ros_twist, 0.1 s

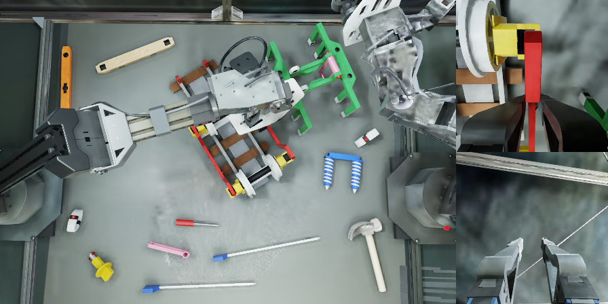R 324 -148 404, 96 28 0, -4 13 99, 25. L 163 -86 60, 0 -3 -100, 53 -84 2, 6. Camera -4 0 845, 13 -1 -99, 1 -100 1

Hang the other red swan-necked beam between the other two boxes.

right_twist: {linear: {x: 0.000, y: 0.000, z: 0.000}, angular: {x: 0.00, y: 0.00, z: 0.00}}
right_gripper: {position: 0.026}
left_twist: {linear: {x: 0.000, y: 0.000, z: 0.000}, angular: {x: 0.00, y: 0.00, z: 0.00}}
left_gripper: {position: 0.000}
